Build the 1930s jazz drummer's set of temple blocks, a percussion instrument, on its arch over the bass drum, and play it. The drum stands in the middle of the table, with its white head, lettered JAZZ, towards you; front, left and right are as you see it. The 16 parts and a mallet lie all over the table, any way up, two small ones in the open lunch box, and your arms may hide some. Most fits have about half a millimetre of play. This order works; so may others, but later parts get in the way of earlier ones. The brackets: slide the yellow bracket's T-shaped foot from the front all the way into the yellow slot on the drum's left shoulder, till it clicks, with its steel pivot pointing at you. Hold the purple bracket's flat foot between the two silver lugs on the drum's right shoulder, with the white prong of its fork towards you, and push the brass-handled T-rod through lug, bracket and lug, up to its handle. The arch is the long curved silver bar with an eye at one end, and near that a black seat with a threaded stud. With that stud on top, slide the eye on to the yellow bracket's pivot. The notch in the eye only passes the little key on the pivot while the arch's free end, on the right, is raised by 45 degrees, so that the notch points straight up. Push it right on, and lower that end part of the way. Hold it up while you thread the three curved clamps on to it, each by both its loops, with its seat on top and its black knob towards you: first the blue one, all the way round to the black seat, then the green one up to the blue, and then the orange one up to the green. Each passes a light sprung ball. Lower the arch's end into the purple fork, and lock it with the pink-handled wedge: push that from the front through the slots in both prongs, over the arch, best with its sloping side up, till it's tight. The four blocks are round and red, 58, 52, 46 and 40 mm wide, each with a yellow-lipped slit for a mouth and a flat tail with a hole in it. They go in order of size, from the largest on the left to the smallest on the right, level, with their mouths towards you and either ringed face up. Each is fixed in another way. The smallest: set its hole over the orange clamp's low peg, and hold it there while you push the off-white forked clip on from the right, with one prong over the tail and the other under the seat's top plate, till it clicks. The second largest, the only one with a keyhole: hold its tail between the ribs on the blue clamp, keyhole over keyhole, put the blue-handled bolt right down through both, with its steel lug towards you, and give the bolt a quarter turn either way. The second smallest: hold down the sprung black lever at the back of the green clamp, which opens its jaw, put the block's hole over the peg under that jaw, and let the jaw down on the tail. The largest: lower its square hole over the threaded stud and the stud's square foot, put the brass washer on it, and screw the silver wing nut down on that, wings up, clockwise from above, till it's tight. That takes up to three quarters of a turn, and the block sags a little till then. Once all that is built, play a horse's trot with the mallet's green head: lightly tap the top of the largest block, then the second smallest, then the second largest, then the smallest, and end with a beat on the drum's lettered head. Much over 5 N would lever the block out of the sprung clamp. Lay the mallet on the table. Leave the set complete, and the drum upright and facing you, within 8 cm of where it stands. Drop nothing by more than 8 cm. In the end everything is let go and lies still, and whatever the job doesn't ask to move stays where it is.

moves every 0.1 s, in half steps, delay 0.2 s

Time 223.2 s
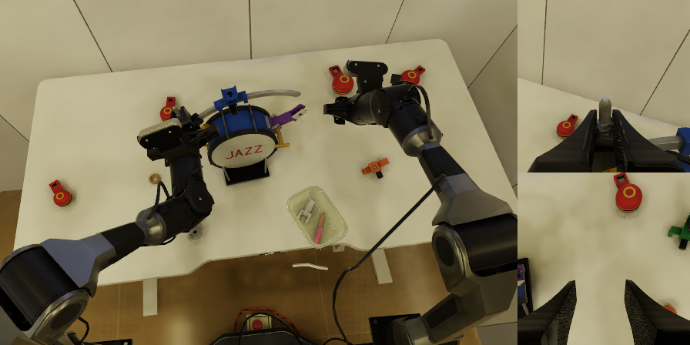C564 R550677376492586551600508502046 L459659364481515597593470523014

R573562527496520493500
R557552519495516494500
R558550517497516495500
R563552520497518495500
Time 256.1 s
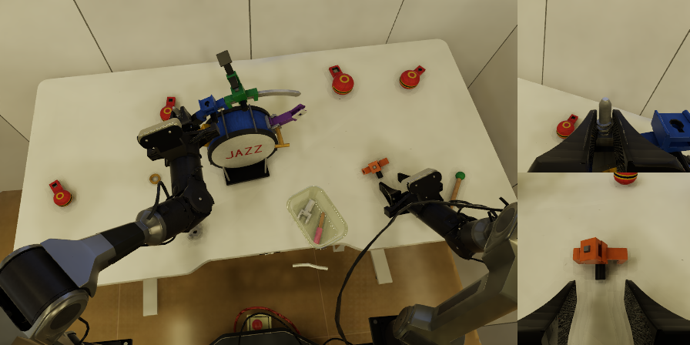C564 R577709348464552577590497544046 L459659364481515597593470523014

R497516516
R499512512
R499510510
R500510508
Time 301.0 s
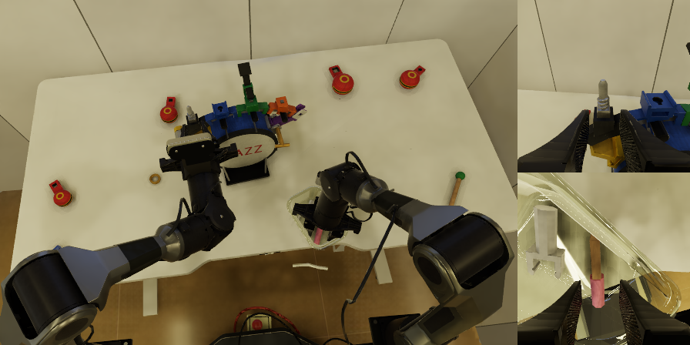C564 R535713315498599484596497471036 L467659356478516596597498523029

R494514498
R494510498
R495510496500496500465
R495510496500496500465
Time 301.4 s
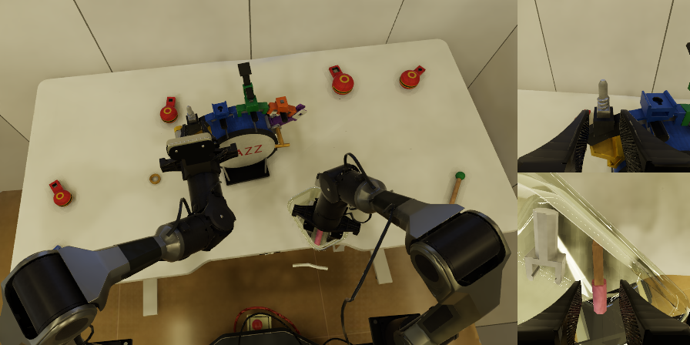C564 R535714315498599484596497471036 L467659356478516596597498523029

R499510496500498500480
R504510495499496498489
R504510495499496498489
R504510495499498498489
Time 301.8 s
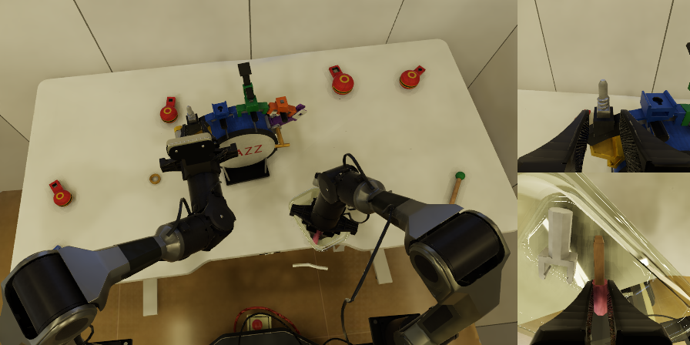C564 R533714316496599485596499471012 L467659356478516596597498523029

R504510495
R504510495
R504510495
R504510495
R502508494
R502508494
R504508495
R504508495
R504500495
R504492495
R504466495
R504440493
R503414503502500501490
R501398519508504502490
R511396543515516506490
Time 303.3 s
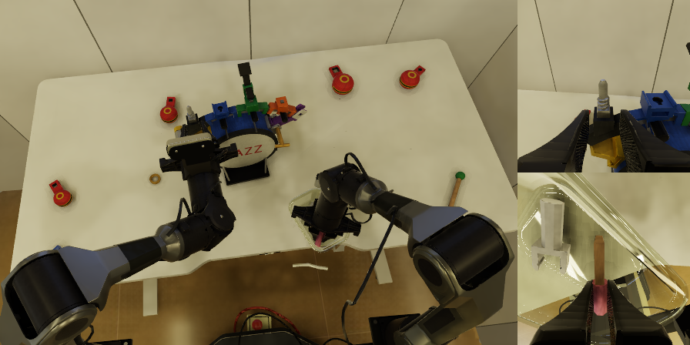C564 R534709313498598481596496472012 L467659356478516596597498523029

R522396560521528508490
R531398573524538511490
R534398578526540512490
R535418581522540510490
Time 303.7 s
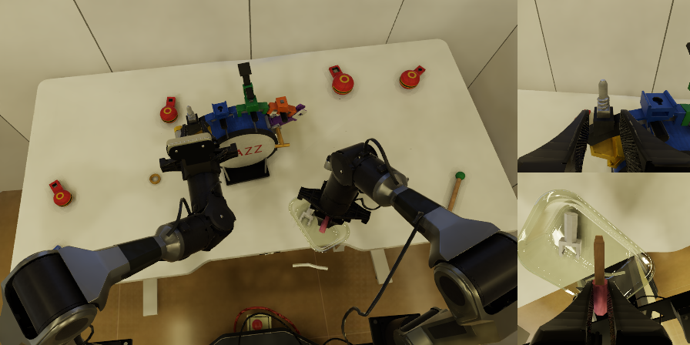C564 R537694321493599489591502460012 L467659356478516596597498523029

R534436583518540509490
R530478575509534505490
R526516570499528502490
R522540562492524500490
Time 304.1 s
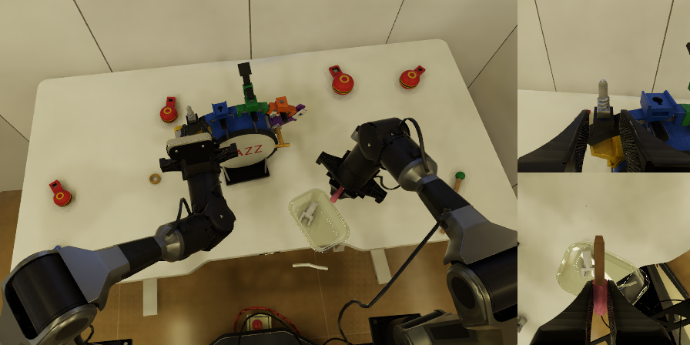C564 R543685334488599499580509441012 L467659356478516596597498523029

R519548564491522502490
R519548566493522502490
R517548570493522502490
R517550570496522501490
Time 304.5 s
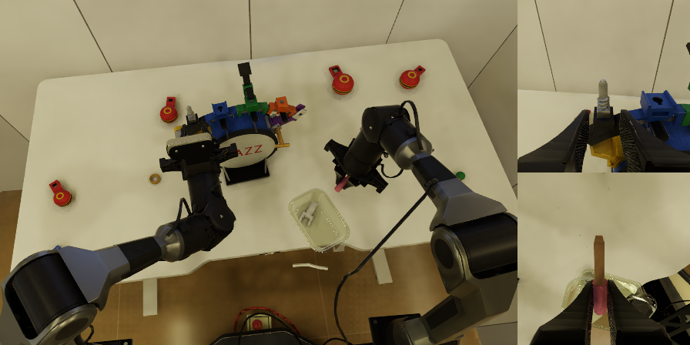C564 R547695341489599490573501431012 L467659356478516596597498523029

R515548565496520501490
R512544558498518501490
R508524546501514502490
R505520535504510501490
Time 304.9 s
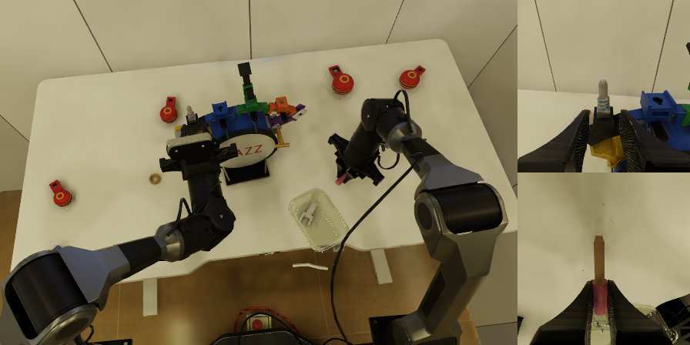C564 R551706349489598484565495424012 L467659356478516596597498523029

R500518529506506502490
R499518527506504502490
R499514525508504502490
R499510525508504500490
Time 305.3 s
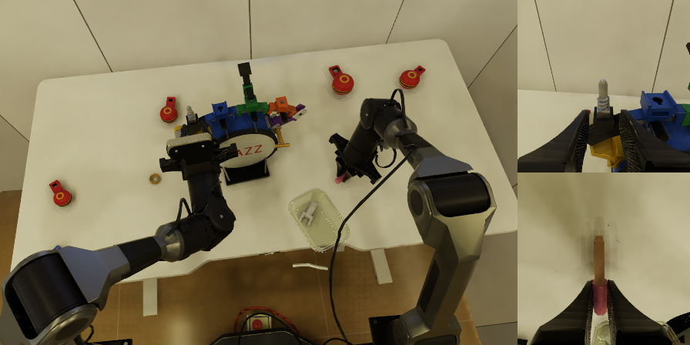C564 R551712351488598483562494422012 L467659356478516596597498523029

R498506522508502500490
R499508518508502502490
R497508516508502502490
R498506514506502500490
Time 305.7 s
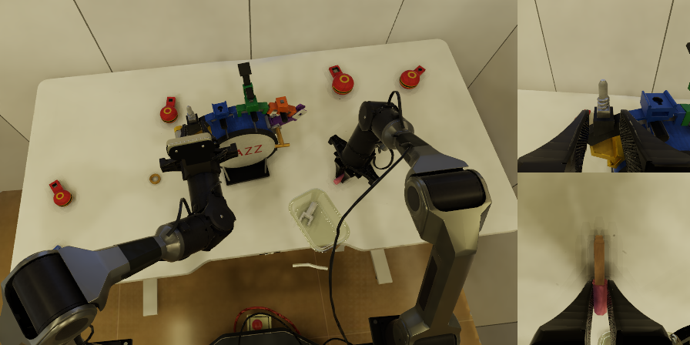C564 R551715352488598483561494421012 L467659356478516596597498523029

R499506512
R499506510
R499506510
R499506510
R499506510
R499506510
R499504510
R498504506
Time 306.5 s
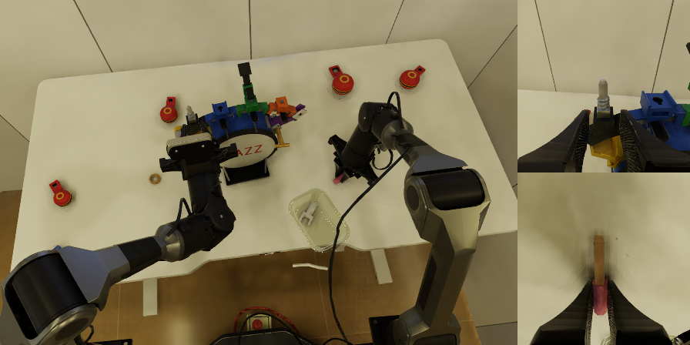C564 R551716353487598485560495420012 L467659356478516596597498523029

R499504504
R499504504
R499502502
R500500500500500500490
R500500500500500500514
R500500500500500500510
R500500500500500500506
hold
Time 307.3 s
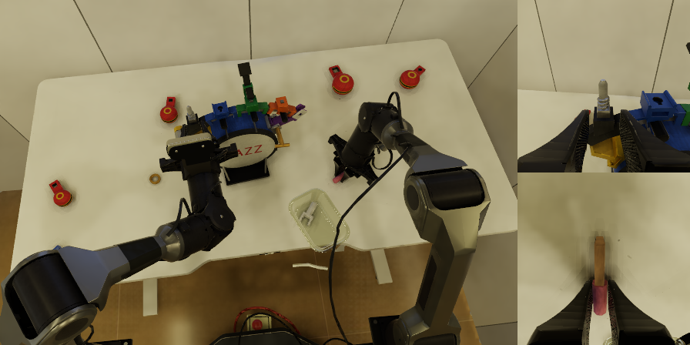C564 R551716353487598485560496420021 L467659356478516596597498523029

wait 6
R502488501
R503478503
R507458504500500500526
R508438509502500499526
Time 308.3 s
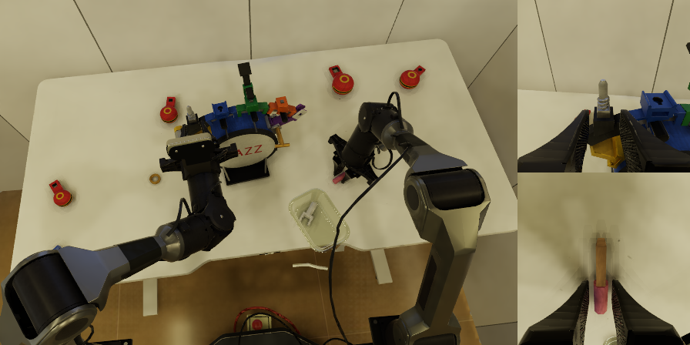C564 R551716353487598485560496420021 L467659356478516596597498523029

R507434506509500490514
R503434505515500484500
R497446503522500473500
R488458497526500468500
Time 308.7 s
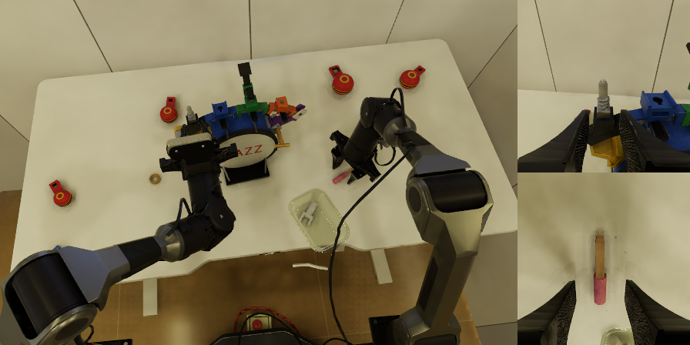C564 R553710354491599487560495420047 L467659356478516596597498523029

R488466492528500467500
R488470497530502467500
R493472502523502478500
R493470502523502479500
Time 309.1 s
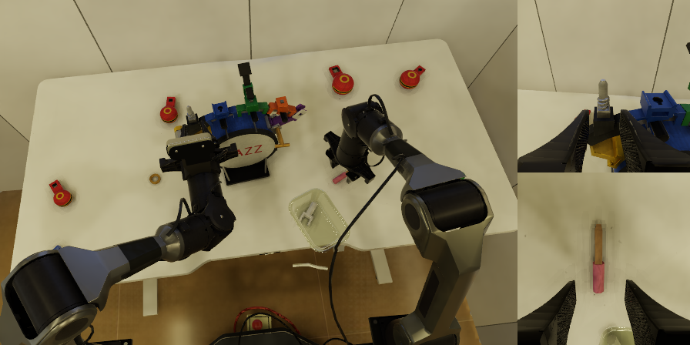C564 R551707352510600499560493420047 L467659356478516596597498523029

R494470500523500478500
R496470501523502478500
R494470500523500479500
R495470503520500483500
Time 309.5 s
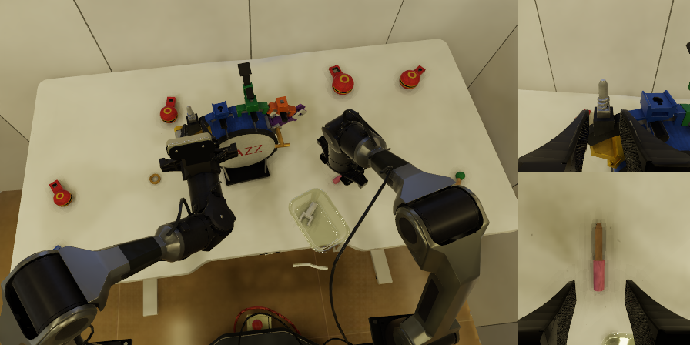C564 R550706352523597509559493420047 L467659356478516596597498523029

R497472503515500490500
R499474504512502495500
R501476504507502498500
R501476504506500500500
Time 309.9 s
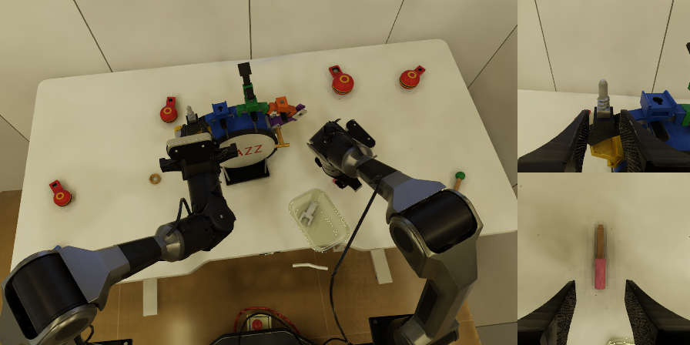C564 R549705352530594515559494419047 L467659356478516596597498523029

R501476504
R501476504
R501476504
R501476504
R501478504
R501478504
R501476504
R501478504
R501478502
R501476504
R501476504
R501476504
R501476504
R501476504
R501476504
R501476504
R501478504
R501482504
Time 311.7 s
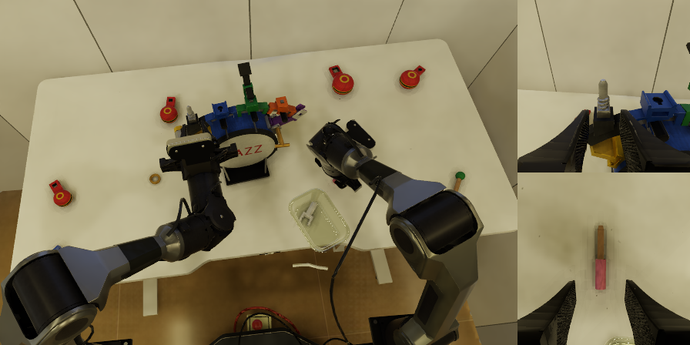C564 R549705352529594516559495419047 L467659356478516596597498523029

R499488502
R500492500
R500492500
R502502501502502499475
